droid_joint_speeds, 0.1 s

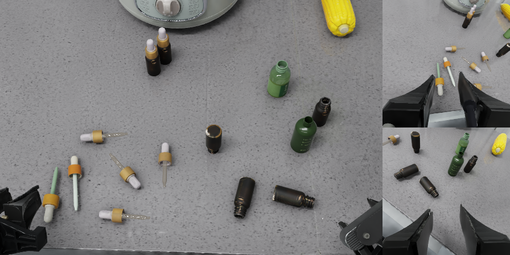R joints 13 47 -27 12 24 -29, 240 -205 89, 71 29 -64, 55 -80 25, 36. L joints -18 47 -31 -1 24 -13, 250 220 110, 77 -21 -60, -16 -98 14, 31. Camera 11 -15 690, 51 4 -86, 3 -100 -2

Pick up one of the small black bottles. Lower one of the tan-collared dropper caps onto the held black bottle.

[0.05, 0.59, -0.55, -0.04, 0.47, -0.26, 0.64, -0.24, 0.73, -0.66, 0.14, 0.39, -0.34, 0.70]
